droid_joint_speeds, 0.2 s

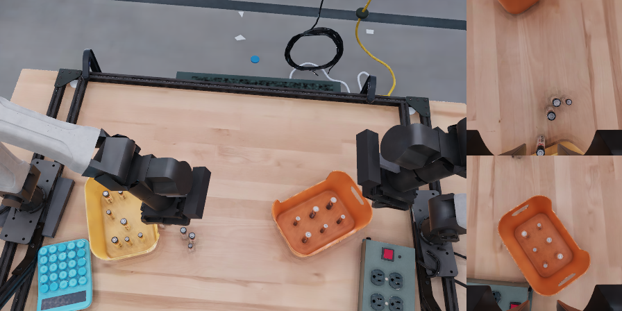R joints -7 55 60 -68 0 0, 6 -280 194, 1 46 -89, 100 -3 0, 33. L joints 1 90 62 -37 0 0, -30 133 100, -4 -42 -91, -100 9 1, 38. Camera -307 -7 967, 44 1 -90, 7 -100 2

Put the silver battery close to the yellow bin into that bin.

[0.00, 0.00, 0.00, 0.00, 0.00, 0.00, 0.57, -0.02, 0.09, -0.07, 0.19, 0.05, 0.12, 0.48]
